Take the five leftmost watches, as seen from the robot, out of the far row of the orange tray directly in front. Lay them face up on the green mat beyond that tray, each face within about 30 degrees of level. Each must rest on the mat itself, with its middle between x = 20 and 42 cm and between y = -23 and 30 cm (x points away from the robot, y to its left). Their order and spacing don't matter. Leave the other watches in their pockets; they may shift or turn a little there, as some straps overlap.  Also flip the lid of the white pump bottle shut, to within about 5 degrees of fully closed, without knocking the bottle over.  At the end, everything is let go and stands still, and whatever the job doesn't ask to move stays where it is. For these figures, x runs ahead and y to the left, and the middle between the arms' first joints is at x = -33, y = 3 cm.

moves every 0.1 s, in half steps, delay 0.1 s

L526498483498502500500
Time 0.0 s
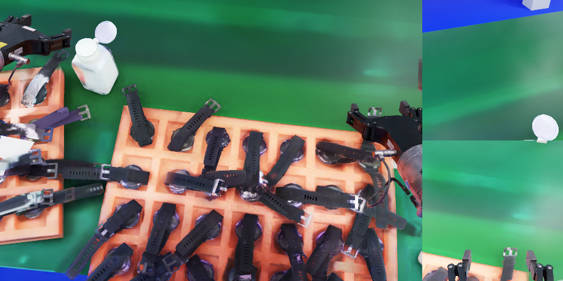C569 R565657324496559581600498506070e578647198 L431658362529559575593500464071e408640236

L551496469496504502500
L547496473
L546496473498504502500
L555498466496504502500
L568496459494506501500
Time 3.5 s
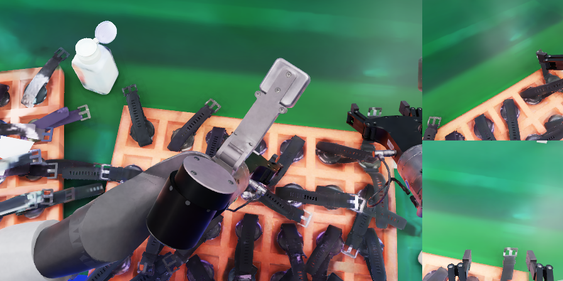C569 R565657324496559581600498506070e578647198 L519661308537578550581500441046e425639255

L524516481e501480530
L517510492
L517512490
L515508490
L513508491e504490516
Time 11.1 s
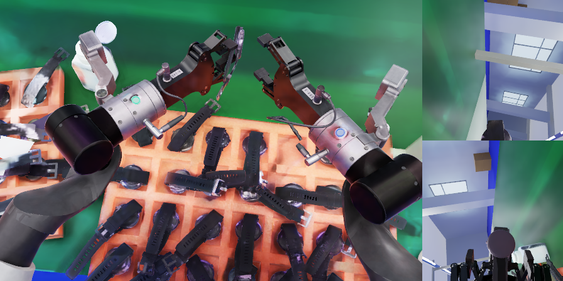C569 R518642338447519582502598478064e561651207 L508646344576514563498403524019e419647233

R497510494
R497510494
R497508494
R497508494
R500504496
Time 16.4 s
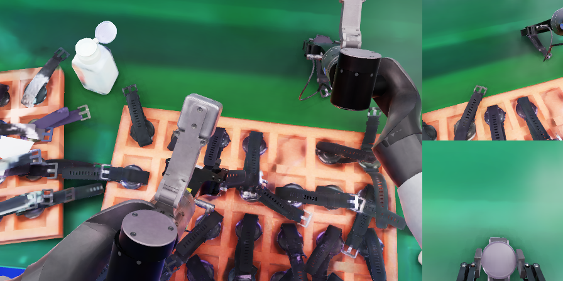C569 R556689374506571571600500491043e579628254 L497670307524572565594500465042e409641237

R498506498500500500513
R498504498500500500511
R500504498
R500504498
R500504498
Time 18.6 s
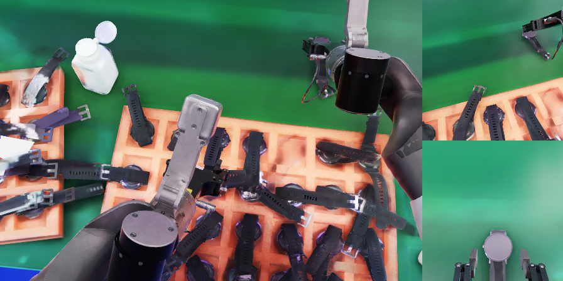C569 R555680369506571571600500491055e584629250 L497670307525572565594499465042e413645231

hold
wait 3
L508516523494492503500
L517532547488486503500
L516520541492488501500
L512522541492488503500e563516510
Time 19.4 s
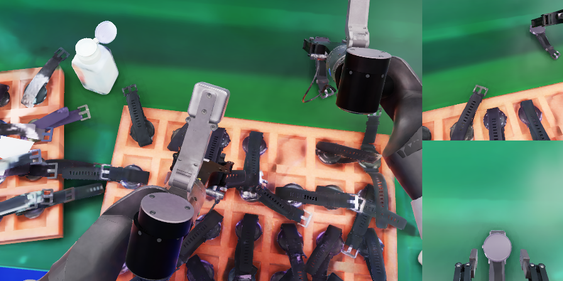C569 R555680369507570571600500491055e584629250 L499674312520575563596499470042e420647233

L517534549488486503500e576514512
L516530541490488501500
L509530531496494502500
L505538526
L503532514
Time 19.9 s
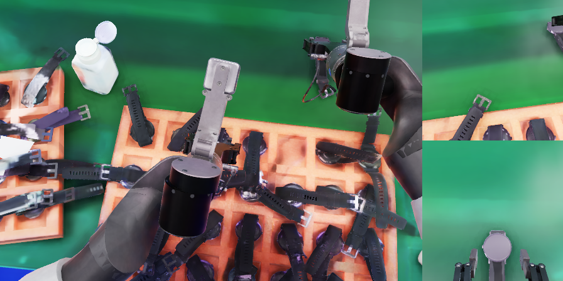C569 R555680369507570571600500491055e584629250 L502682321514580559598499478042e432649236

L499522506e509504491
L498510502500500500460e509504489
L502506496498498498460
L502506496498500500470
L500506496498500500482
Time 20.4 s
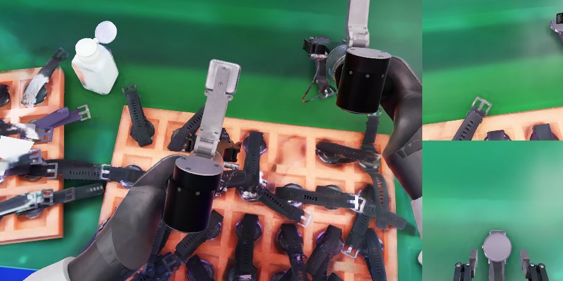C569 R555680369507570571600500491055e584629250 L502685323513579559598500479019e432649236

L500506496498500500482
L500506496498500500482
R491492493499502510508 L500494496510500499490
R484486486500502518508 L500480496522500496490
R482480482500504522506 L500470496527502493490
R480480480501506526500 L500466496529502493490
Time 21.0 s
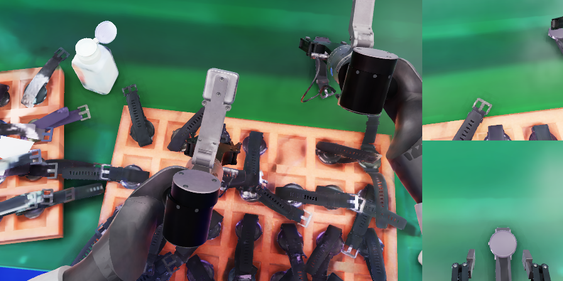C569 R553678367501571570599508490062e585630248 L502683322515573567598500479019e430649234

R478476480501504526500 L500478502516500496490e492502479
R480478478501504526500 L503490508e513506489
R480478478503506526500 L508492539
R480480478501506526500 L513492565
R489490487499502514500 L509486553
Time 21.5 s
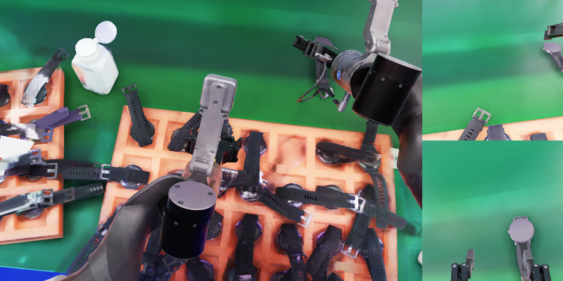C569 R547672362487569571594532486063e586634242 L503681326516567572598499478019e428649232

R489486487501502514500 L506476536501498486490
R480480482500504522500 L507472527493496471490
R480478478501506526500 L499464530493492467490e505502493
R480478480501506526500 L498462524492492465490
R478480478501504528500 L501466514490494463490
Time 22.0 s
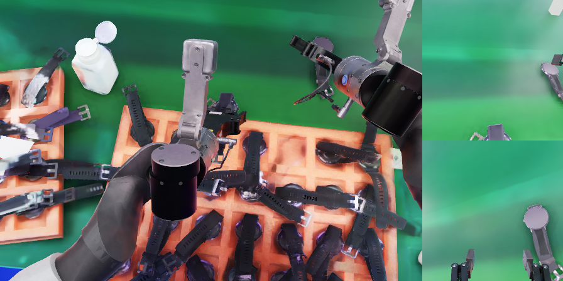C569 R543667357477566572585549483063e586637237 L505676334527567569596479482018e430649235

R476478478501504528500 L498464516492492465490
R476478478501504526500e481522470 L498464516492492465490
R476478478501506526500e479522470 L499466514490494465490
R476480478501506528500 L500466516490494465490
R478480478501504526500 L500466516492492465490
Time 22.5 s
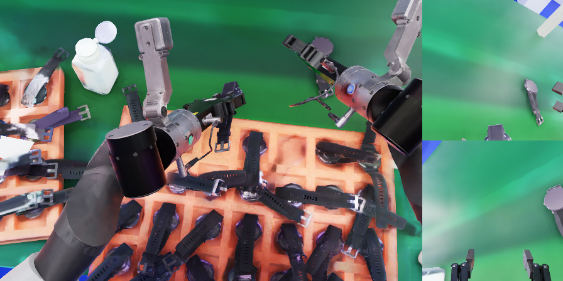C569 R537661352465558573570568480063e583641230 L506670336545562564585448490018e431650232

R476478478501504526500 L497468514492492465490
R476476478501506528500 L497470514490494465490
R476478478501506528500 L498468516490492465490
R476478478501504528500 L498468516490492465490
R476478478501504526500 L499470514490494465490
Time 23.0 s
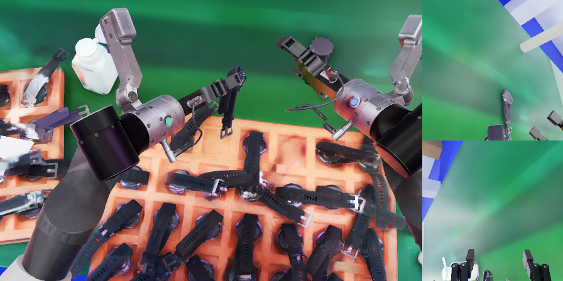C569 R531655347455548575551583477063e580645223 L507662339560551562564423500019e433650230

R478478478501504526500 L497470514490494465490e498500500
R476476478501504528500 L497470514490494465490e494500501
R478478478501506528500 L494472517491492467490
R476478478501506526500 L496470517491492467490
R476478478499504526500 L499468514490494465490
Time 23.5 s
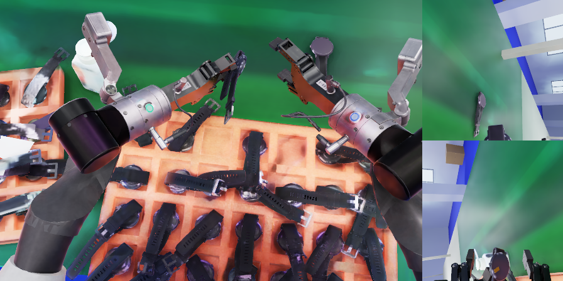C569 R526649341448536578529593476063e575648215 L507655342571535561536407511019e435651229

R476476478499504528500e463512468 L497470514490494465490e496500502
R478476478501506528500e460512466 L497470514488494465490e490498503
R478478480501506526500 L495474513489494469490
R480482482500504524500 L498468516491492467490
R489490489501502514500 L499478510496494478490
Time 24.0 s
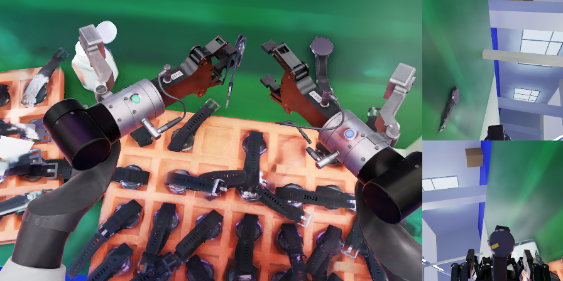C569 R520643336445523580506597476063e568650208 L507649344577518561504403523019e436651229

R498498496 L498494504e490498503
L498496502e484498506
L498496502
L498492504
L498492504
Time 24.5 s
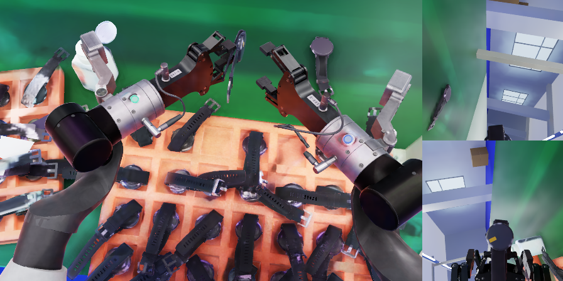C569 R519643335444521580502597476063e567651206 L507648345577514562498403524019e436651228

L498494502
hold
hold
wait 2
R488504517
R477508532
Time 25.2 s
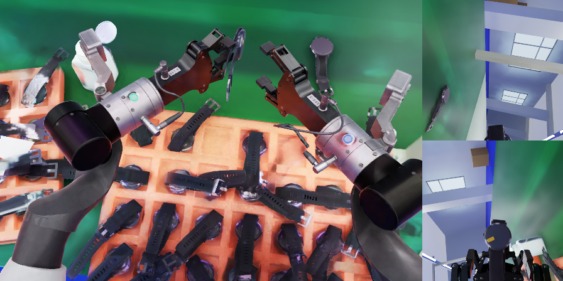C569 R519643336444521581502597476063e566651207 L507647345577514563498403524019e436651229

R468510539
R470510541 Le477496508
R472508537e508496541 Le473496509
R475508533e514494539
R486508518500498498460
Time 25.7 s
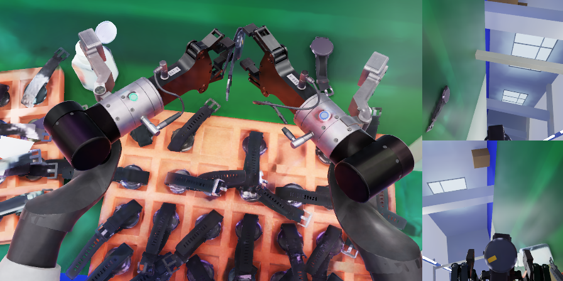C569 R513644345445520581501597476063e564650215 L507647345577514563498403524019e433651229

R494504505498500498460
R498502500498500500460
R498500500500500500460
R498500500500500500460
R498500500500500500460
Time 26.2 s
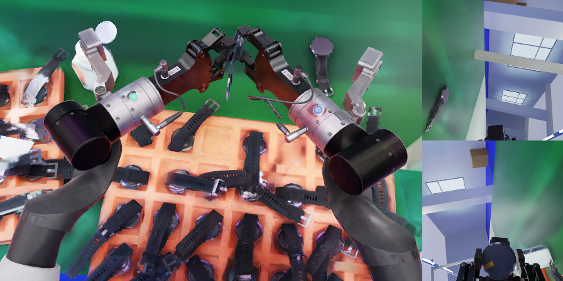C569 R512645346445521581501597476044e565650217 L507646345577513563498403524018e432651229

L500502498500502502514
L498502496500502502513
R515516507501498494490 L480500482500502502511
R531532511501496488490e537492510 L461494468502502504500
R538540518501494474490e544488522 L456506466510506515500
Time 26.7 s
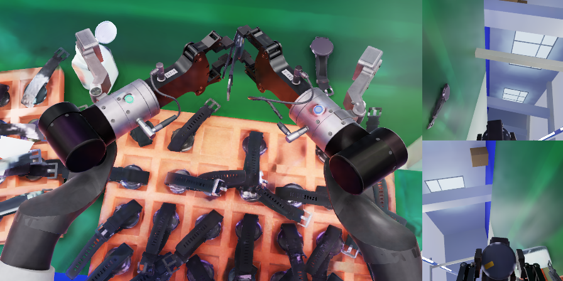C569 R513647347444522580504597476044e566650218 L505646343578514562499403523030e430650228

R531536523502492466490 L465514469517510526500
R523530526502490464490 L473514475519512530500
R523530524502490462490 L477514476521514528500
R523528526504492461490 L482514478521514528500
R523528526504492463490 L482518480519514528500
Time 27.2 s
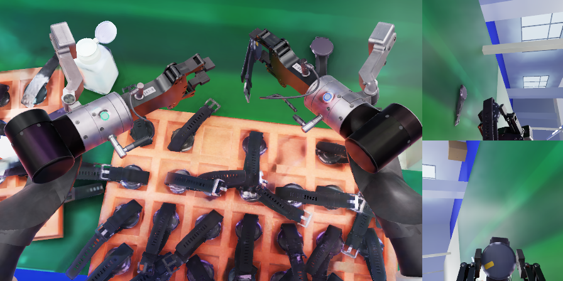C569 R520656353447537577535592480044e575646226 L497649336579523557523403506030e419648225

R523528524502490464490 L484514480519514528516
R523528524502490462490 L482514482519514528516
R523528526504490461490 L484512482519514528510
R521528526504490461490 L484514482519514528500
R523526526502492464490 L486512481519514528500
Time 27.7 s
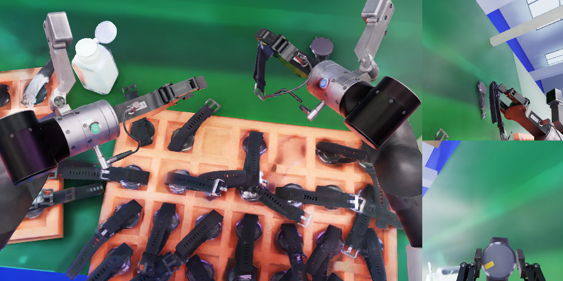C569 R524663359456551574565575487044e580641235 L493654331578534552547413486045e410644226

R521526524502492464490 L486514481521514528500
R523526524504492461490 L486512481521514528500
R523526524502490464490 L484516480519514528500
R523526526502490464490 L484518478519514528500
R523526528504492461490 L484518478517514528500
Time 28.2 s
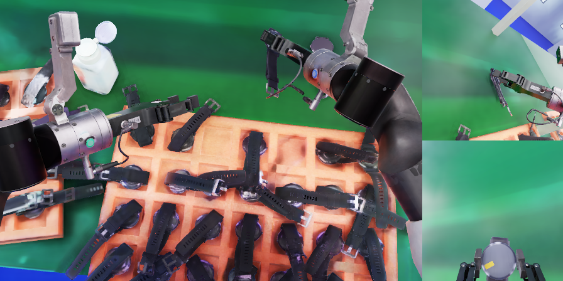C569 R529670365468561572586550495044e581635244 L489658327574545550565433465045e401639226

R521526524504492463490e491484529 L484518478517514528500
R516526522502490464490 L484518478519516528500
R517528524502490464490 L484518478519516528500
R519528526502490464490 L481520476519514528500
R519532524502492466490 L481520476519514528500
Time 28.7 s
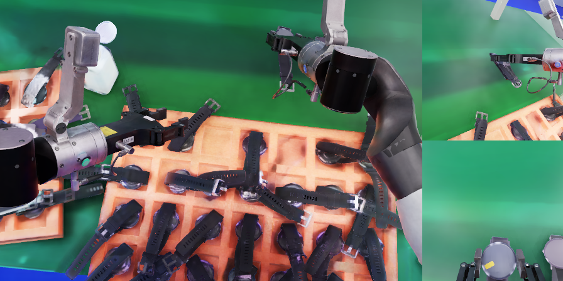C569 R535677371485567573598518504044e580631251 L484662322567555550574459446045e393632226

R518532522502492466490 L481524474519514528500
R509540513502496480490 L481524474519514528500
R502544504499498494490 L481526470517514528500
R502540498 L481524472517514526500
R504528498 L481524476515514525500
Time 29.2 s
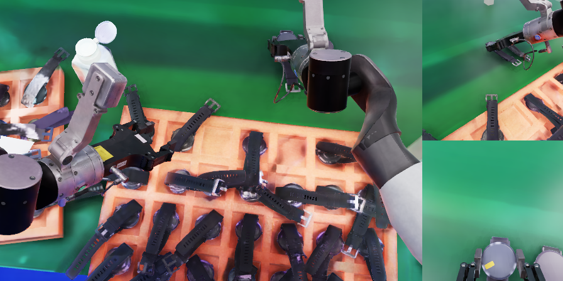C569 R537687375493568573600500509044e576628256 L479668316557562553573490433045e386624225

R502514500500502500514 L490514485507508513500
R502508498500500500512 L499504492
R504508496498500498510
R504506498
R504504498
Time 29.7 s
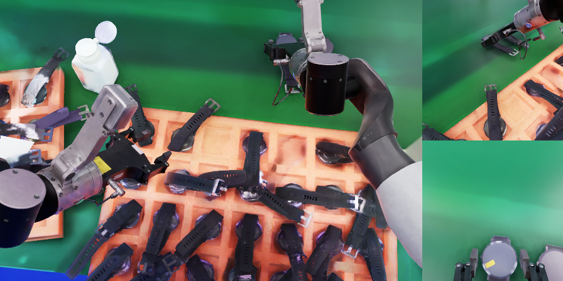C569 R537689375493568573600500509054e575628256 L477671314555564554570499429045e383621225

hold
hold
R503486492
R502472484
R503468486
R501482492
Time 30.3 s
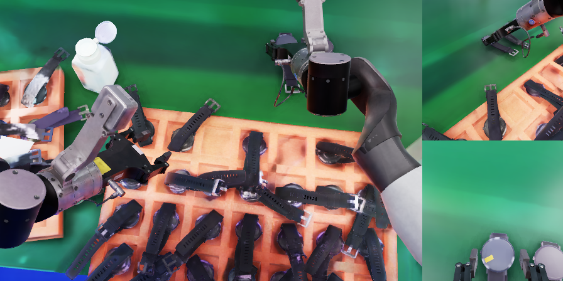C569 R537685373494568573600499509054e577629255 L477671314555564554570499429045e383621225

R503486494
R503486492
R503486492e503508488
R501488492e501510490
R499488492
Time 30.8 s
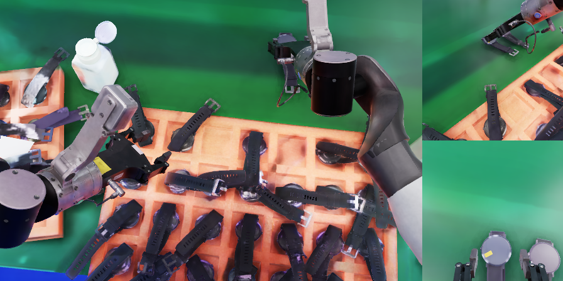C569 R538682371494568573600499509054e579629253 L477671314555564554570499429045e383621224

R499486494
R503488494
R504494496
hold
hold
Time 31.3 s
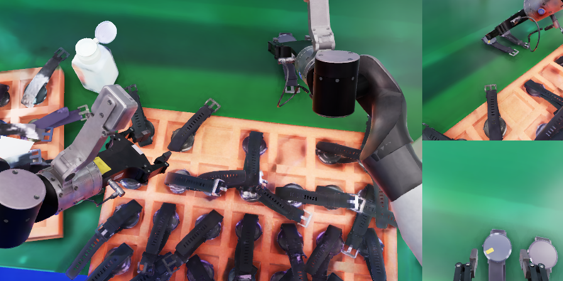C569 R538679369494568573600499509054e580630252 L477671314555564554571499429045e384622225

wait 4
L520508522
L539516542500496500500
L536508535
L538508536
L543516548500498500500
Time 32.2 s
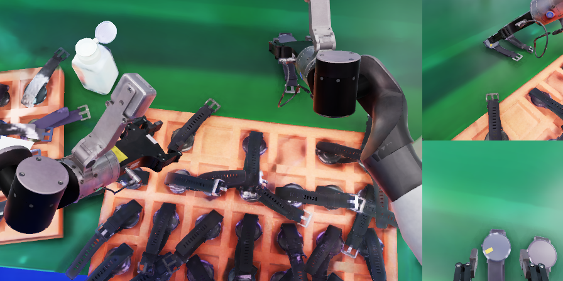C569 R538679369494568573600499509054e580630252 L483673320553565555572500430045e390628230

L549514547
L547518545500496500500
L547524549
L535518531
L522522520
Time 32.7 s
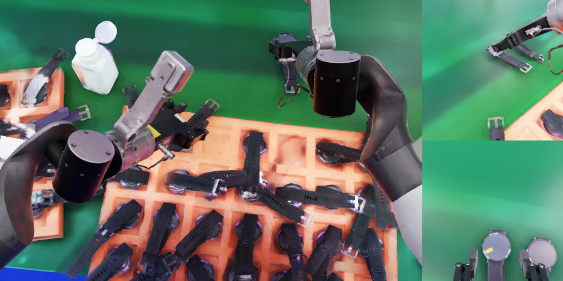C569 R538679369494568573600499509054e580630252 L493678331551565556574500432045e402636239

L518536516
L515534509e522514502
L508522503e514510497
L504512500498498498460
L502506498500498498460
